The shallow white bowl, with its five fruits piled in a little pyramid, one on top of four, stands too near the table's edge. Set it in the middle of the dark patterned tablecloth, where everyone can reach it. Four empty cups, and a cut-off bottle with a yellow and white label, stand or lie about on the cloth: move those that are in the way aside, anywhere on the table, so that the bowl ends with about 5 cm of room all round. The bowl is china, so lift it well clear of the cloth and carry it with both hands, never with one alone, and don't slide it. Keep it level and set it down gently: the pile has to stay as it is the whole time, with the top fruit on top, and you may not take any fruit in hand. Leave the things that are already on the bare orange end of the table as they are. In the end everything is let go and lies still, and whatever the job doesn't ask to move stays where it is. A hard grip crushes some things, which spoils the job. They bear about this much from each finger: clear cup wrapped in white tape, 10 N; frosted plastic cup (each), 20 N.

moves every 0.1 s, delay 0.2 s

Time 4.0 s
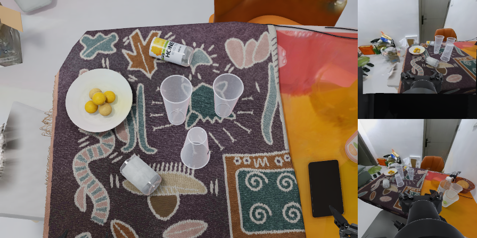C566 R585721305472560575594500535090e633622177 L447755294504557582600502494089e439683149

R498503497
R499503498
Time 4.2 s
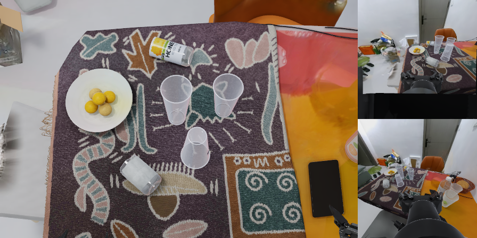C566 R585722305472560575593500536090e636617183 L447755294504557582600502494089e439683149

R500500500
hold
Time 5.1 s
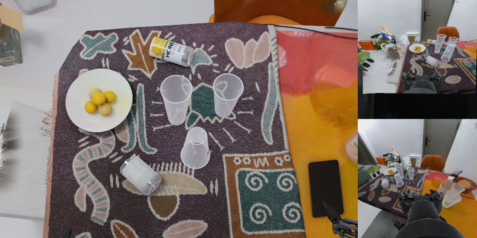C566 R582725309473562574594500534090e641620193 L449755296502563578600497500084e442688153

R453520552499495500500 L521493532490485488500
R452521553499495500500 L521498531489487488500e442531571
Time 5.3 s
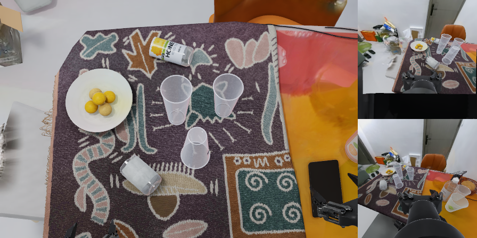C566 R576729318473562573594500535090e646627208 L452754300499569572599490511084e442695159

R452521553499495499500 L521503530487487488500e470532573
R454522553499495498500 L521507531487486488500e504533568
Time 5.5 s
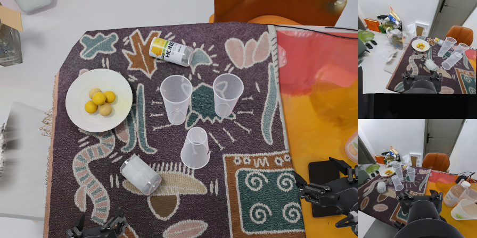C566 R569734329472563572593501535090e648632228 L456754306498574567596482523084e434701171

R453520553500495499500 L520508533489486488500
R454521552500496499500 L519513529488486487500
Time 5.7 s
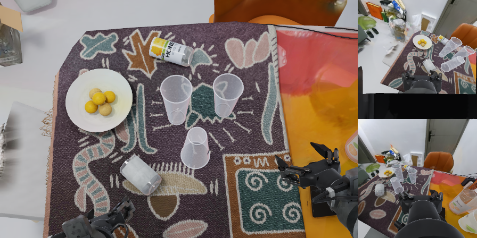C566 R561739339472565571593500537090e646634248 L460755311498581559591477535084e431708185

R455523551499496499500 L517515529488485487500e528516552
R457521549499496499500 L513517526489486489500e513509549
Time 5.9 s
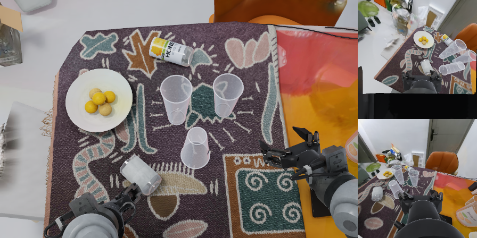C566 R552744353471565570592500539090e638637268 L466758318501587549582471550084e439714199

R461520547499497499500 L513518524489488490500
R470515535 L511515517492491492500
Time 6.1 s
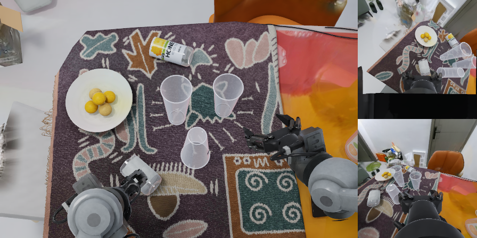C566 R546747360470566569592500540090e632639277 L468760322503590543575469558084e444717206

R478510525 L507510513495493495500e492499523
R488506511 L502506505497496498500e484498513
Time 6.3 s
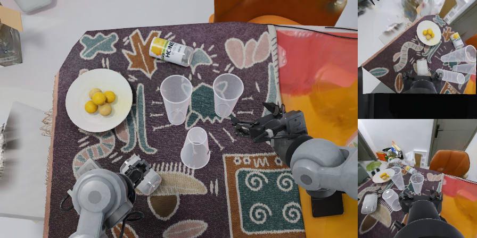C566 R539751369469567568591500541090e626641286 L471763326506593537568469566084e446718214

R495502503 L498502502
hold
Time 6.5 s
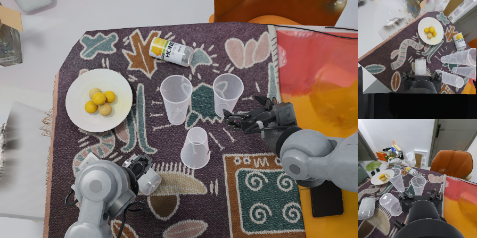C566 R535753374469567568591500542090e622643289 L472765329508594534564469570084e445718218

hold
hold
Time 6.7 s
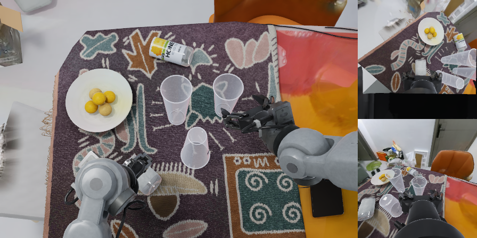C566 R535753374469567568591500542090e621643290 L472765329508594534564469570084e445717219

R496508507 L501510503
R492515513 L502520506
R488521520 L502530508e481497509
